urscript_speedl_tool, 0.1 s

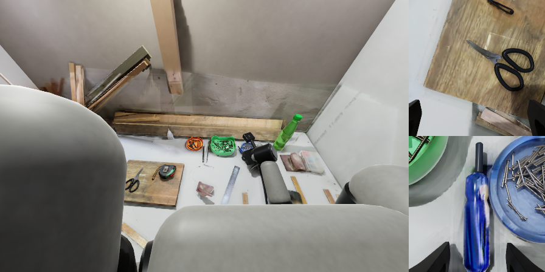R 219 592 419, -18 86 47, 93 -1 37, 41. L -365 441 316, 40 91 11, 25 0 -97, 83. Base. Camera 607, 0 72 70, 100 0 0

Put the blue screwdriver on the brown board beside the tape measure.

speedl(in_tool([0.001, -0.003, 0.002, 0.00, 0.00, 0.00]), a=5) # right
rq_move(135) # right
speedl(in_tool([0.000, 0.000, 0.000, 0.00, 0.00, 0.00]), a=5) # left
rq_move(17) # left
set_base([0.000, 0.000, 0.00])
